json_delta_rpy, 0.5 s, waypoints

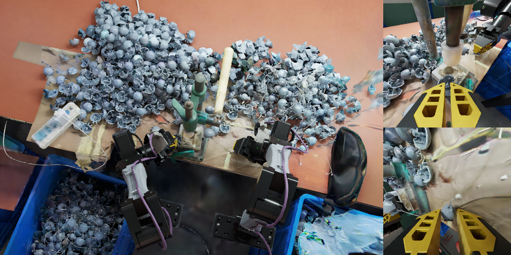R 272 -88 30, 14 61 -78, -11 -78 -62, 23. L 231 138 90, 68 -64 -36, -68 -73 -1, 4. Camera -111 -4 1378, 30 7 -95, 24 -97 0

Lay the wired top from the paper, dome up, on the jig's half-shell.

{"right": {"position": {"x": 1.3, "y": 0.3, "z": 2.0}, "rotation": {"roll": 0.0, "pitch": -0.2, "yaw": -0.1}, "grip": 0.19}, "left": {"position": {"x": -2.0, "y": -3.8, "z": 8.8}, "rotation": {"roll": -2.3, "pitch": -1.1, "yaw": -1.1}, "grip": 0.00}}
